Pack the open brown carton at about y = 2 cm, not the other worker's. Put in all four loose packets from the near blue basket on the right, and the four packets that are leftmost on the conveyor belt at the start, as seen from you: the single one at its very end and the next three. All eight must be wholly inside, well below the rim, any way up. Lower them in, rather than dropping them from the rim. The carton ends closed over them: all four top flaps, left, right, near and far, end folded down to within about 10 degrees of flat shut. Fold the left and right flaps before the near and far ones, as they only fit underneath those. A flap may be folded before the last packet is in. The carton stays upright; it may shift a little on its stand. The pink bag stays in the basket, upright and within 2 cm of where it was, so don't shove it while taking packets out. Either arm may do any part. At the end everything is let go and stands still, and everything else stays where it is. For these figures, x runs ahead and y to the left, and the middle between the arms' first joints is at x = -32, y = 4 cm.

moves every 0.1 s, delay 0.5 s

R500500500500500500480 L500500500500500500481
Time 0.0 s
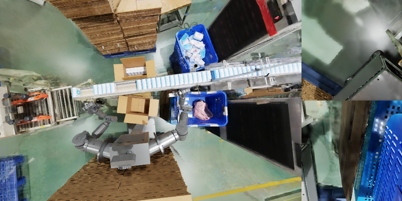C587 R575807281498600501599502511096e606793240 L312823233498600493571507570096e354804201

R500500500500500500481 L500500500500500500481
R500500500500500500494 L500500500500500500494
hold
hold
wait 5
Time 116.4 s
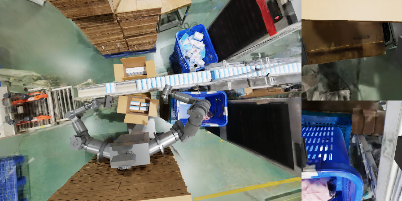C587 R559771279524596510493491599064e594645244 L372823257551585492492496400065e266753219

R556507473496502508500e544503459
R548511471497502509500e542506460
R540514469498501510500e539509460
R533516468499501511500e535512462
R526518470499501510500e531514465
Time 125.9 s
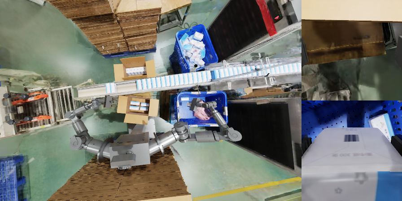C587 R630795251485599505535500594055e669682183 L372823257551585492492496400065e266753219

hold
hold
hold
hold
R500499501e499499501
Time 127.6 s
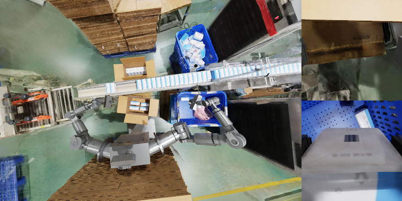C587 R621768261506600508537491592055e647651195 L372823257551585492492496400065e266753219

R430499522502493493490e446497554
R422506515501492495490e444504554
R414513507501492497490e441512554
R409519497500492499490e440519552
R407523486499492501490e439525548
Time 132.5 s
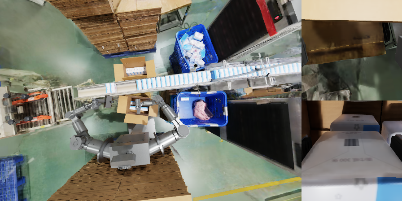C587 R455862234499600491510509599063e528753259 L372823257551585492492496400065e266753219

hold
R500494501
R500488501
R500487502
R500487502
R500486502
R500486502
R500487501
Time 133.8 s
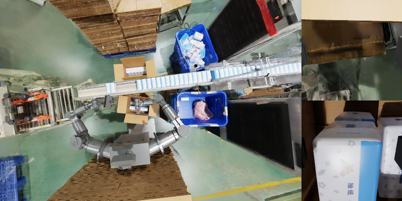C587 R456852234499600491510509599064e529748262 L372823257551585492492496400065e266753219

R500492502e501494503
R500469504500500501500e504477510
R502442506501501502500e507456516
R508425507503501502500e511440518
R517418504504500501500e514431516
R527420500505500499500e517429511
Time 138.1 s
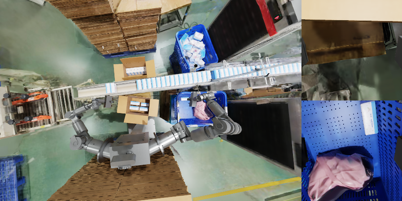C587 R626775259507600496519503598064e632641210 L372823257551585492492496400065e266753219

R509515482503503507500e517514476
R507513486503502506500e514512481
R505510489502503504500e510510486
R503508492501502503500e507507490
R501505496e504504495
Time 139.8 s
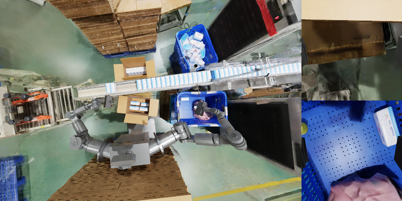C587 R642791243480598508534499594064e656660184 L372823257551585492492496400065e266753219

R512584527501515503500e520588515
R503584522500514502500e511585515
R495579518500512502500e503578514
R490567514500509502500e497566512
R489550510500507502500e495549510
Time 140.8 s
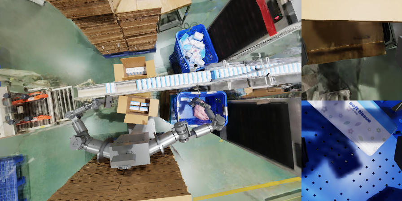C587 R657864268483596523573496568064e675729195 L372823257551585492492496400065e266753219

hold
R503505498497500498516
R506510496495500495516
R506510497495501495500
R505510497495501495500
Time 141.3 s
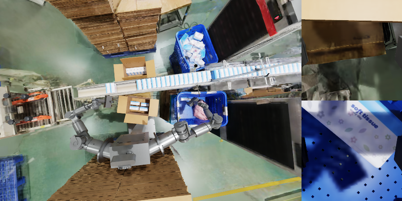C587 R656866269484596523574497567064e674735197 L372823257551585492492496400065e266753219

R505510497495501495516
R505511496494501495516
R506511496494501495500
R505510498495501496500
R502511500
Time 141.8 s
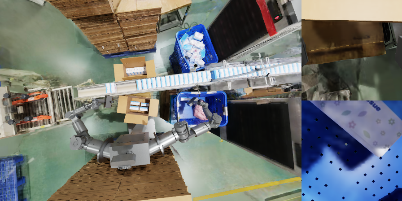C587 R659871266492599515574496567079e673740198 L372823257551585492492496400065e266753219

R499513501
R499514499
R499514499
R499514499
R499512500
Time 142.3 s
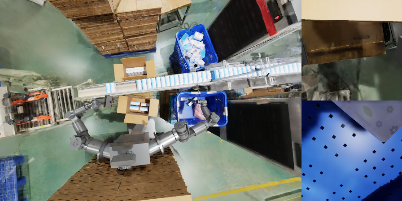C587 R663877265500600505575497566095e670747200 L372823257551585492492496400065e266753219

R494505500e497508497
R489501499e498505496
R488501494
R488500493
R489500493
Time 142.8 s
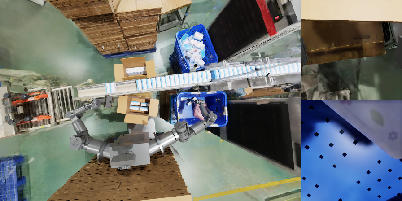C587 R662884264500600505575497566095e669752201 L372823257551585492492496400065e266753219

R489500493
R489500492
R489500492
R489500493
R490500494
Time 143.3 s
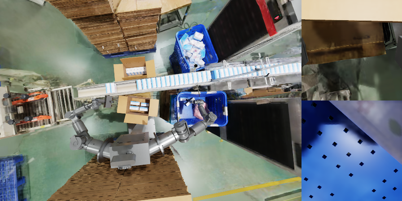C587 R656884262499600505575497566095e668753201 L372823257551585492492496400065e266753219

R490500494
R489500493
R489500493
R489500493
R488500493
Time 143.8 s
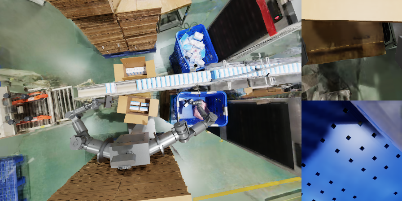C587 R650884258500600505575497566095e669752200 L372823257551585492492496400065e266753219

R488500494
R488500494
R488500493
R492501496
R500496498
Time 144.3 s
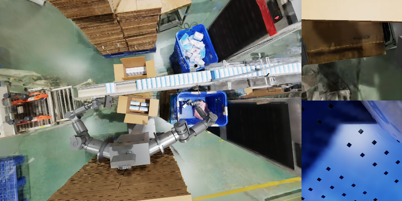C587 R643884255500600505575497566095e669751200 L372823257551585492492496400065e266753219

R504491498
R504488499
R501487500
R500487501
R500486501
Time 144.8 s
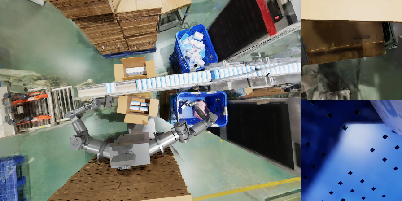C587 R639884252499600505575497567095e670750200 L372823257551585492492496400065e266753219

R500491500
R501495506502493498495
R501495510503488497495
R500496509502490498500
R500497509502490498494
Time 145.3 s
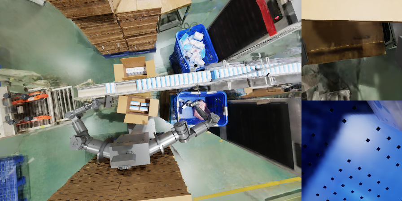C587 R640877252499600505575497567095e671745199 L372823257551585492492496400065e266753219

R499497509503490498494
R499497508503491498500
R500497507502492498500
R500497506501493498494
R500497506501494498494
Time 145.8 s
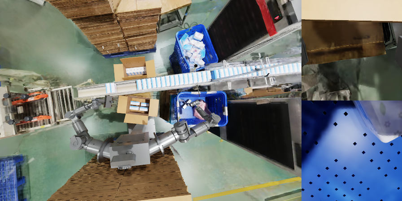C587 R640874256502600509562491578088e671744199 L372823257551585492492496400065e266753219

R500498506502494499500
R500498505502494499500
R501498503501495499500
R500498503501496499500
R500499503500497499500
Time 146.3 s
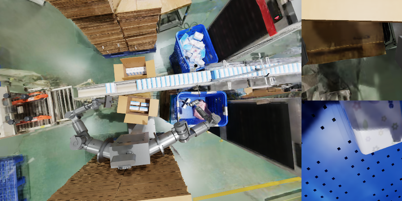C587 R640873260505599513549486586081e671744199 L372823257551585492492496400065e266753219

R500499503500497499495
R500499503501497499495
R500499503501497500500
R500499503501497500500
R500499502501497499500
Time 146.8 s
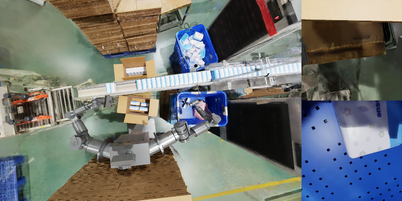C587 R640872262505599516540484590081e671744199 L372823257551585492492496400065e266753219

R500499501
R500499502500498500500
R500499502500497499500
R500499502501497499500
R499499503
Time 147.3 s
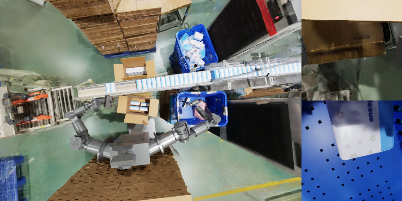C587 R640871264505598518535481592077e671744199 L372823257551585492492496400065e266753219

R501499502500498500500
R500499502501497499500
R500499502501497499500
hold
hold
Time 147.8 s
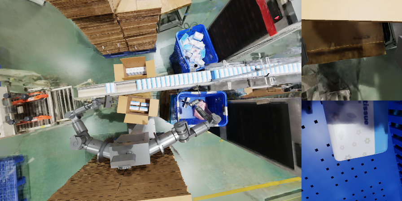C587 R640871265506598519531480593077e671744200 L372823257551585492492496400065e266753219

hold
hold
hold
R499505504505497499519
R499510507509493498519
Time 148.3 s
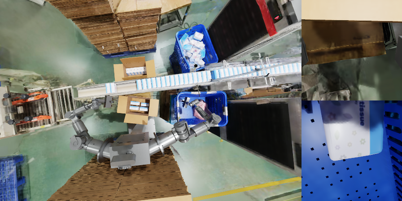C587 R640870265506598520527479594077e672744199 L372823257551585492492496400065e266753219

R499510504507494498500
R499511501503498499500
R499513499
R500514499
R500514499
R499509499
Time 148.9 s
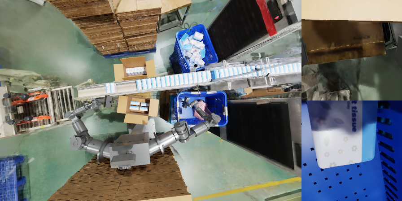C587 R640873268506595530520469593095e671745199 L372823257551585492492496400065e266753219

R499509500
R500512500
R499514499
R499514499
R499509500
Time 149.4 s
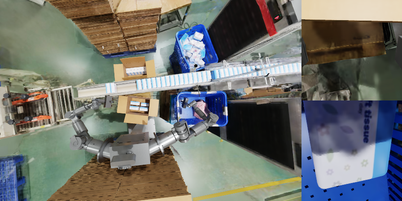C587 R640880268506595531520469593095e670750200 L372823257551585492492496400065e266753219

R499503497496502501490
R499501494492504502490
R498500495492504502487
R497500495492504502489
R499499498495502501467
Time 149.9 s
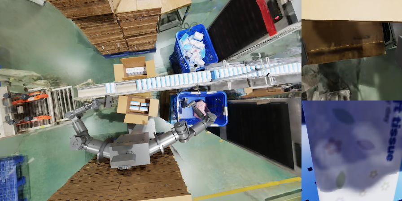C587 R640886268506595530520469593095e668754200 L372823257551585492492496400065e266753219

R499498501499500500469
R499498500500500500485
R500498500501500500486
R501499500500500500487
R500499500500500500488
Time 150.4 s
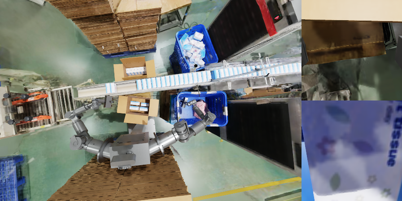C587 R639886265505599516527483595062e667756201 L372823257551585492492496400065e266753219

R501493499500500500488
R502488496
R503487497
R503487497
R503487496
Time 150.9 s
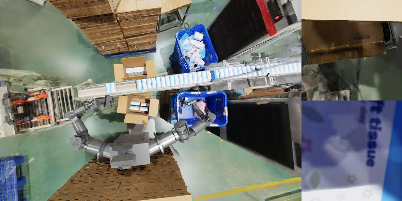C587 R639885265505598517527482595059e668755201 L372823257551585492492496400065e266753219

R503487496
R503487496
R502491498
R501497499
hold
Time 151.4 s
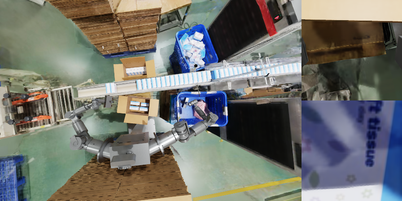C587 R640879263505599516527483595059e670750200 L372823257551585492492496400065e266753219

hold
hold
R501497500e501496499
R504488499500501501490e504488498
R508476498499502502490e506477496
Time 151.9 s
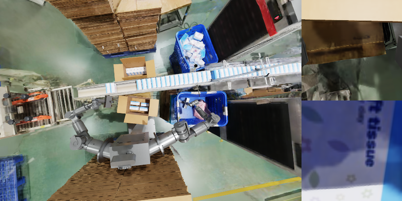C587 R641875262505599516527483595059e672744199 L372823257551585492492496400065e266753219

R512465498499502502490e508467494
R513455497499503503490e508457493
R511447496498503503490e507449492
R508440496498503503490e504443491
R504434495499503504490e500437489
R499430494499502504490e496433488
R494430493498502503490e490433489
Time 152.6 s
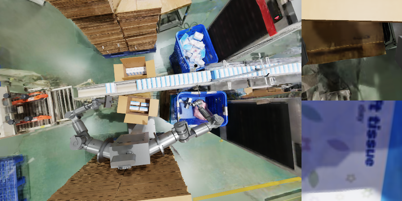C587 R644860260501599514532486594058e674729197 L372823257551585492492496400065e266753219

R488431492498502503490e485433489
R483433491499501504490e480435489
R480438491499500504490e477439489
R478444491498500503490e474446490
R478452491499500502490e474453491
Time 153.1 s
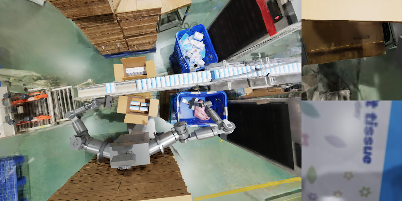C587 R644823257493599511538492592056e672697191 L372823257551585492492496400065e266753219

R479460492499500501490e475460492
R482469493499500501490e478469494
R486479495e483478495
R493488497499500500490e490487498
R498495499e496496500
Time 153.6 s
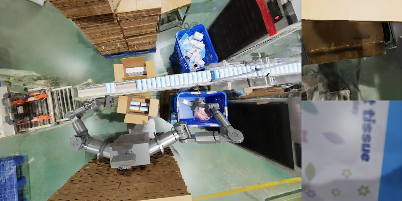C587 R631791251485599508539498592055e662667186 L372823257551585492492496400065e266753219

hold
hold
hold
hold
R500499501e500500499
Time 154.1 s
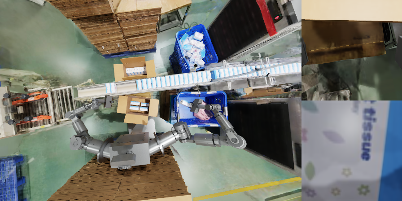C587 R625781249484599506540500592055e653655184 L372823257551585492492496400065e266753219

R499496504500500499490e498497502
R499491509501499496490e493492507
R498486514500499494490e488488512
R495482518500499493490e485486517
R491480523501498492490e481483520
R486477526501497491490e477482526
R481476529501497490490e473481529
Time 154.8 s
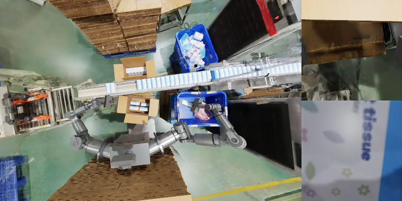C587 R625779251487599507539498592055e651653187 L372823257551585492492496400065e266753219

R474476532501496489490e468482534
R465477532502495489490e464483537
R456479532503495490490e460486539
R447483531503495490490e456489542
R437487528503494491490e453494545
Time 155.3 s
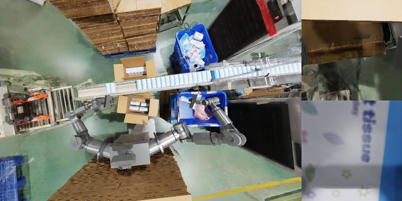C587 R618767264503600508535491593055e640644199 L372823257551585492492496400065e266753219

R428491524503493493490e450498545
R421497517503493495490e448503545
R414503509503493497490e446508544
R410507501502493498490e444513542
R409510492501494500490e444518539
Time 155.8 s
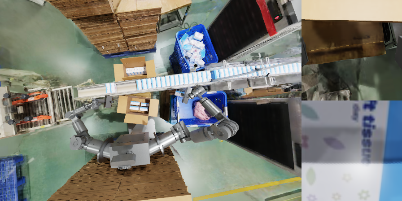C587 R592756282521597514523481595055e618638220 L372823257551585492492496400065e266753219

R409513483501495502490e446522535
R411514474500495504490e447525531
R415514467498496505490e450527526
R421513462497497506490e452529522
R428512458496498506490e456529518
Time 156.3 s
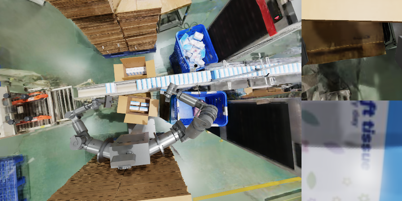C587 R545758285524594522511475596055e589643242 L372823257551585492492496400065e266753219

R437509457496499506490e459529514
R445507458495499506490e465527511
R453504461495500506490e470525508
R462502466496501505490e475521505
R471501473496501503490e480517503
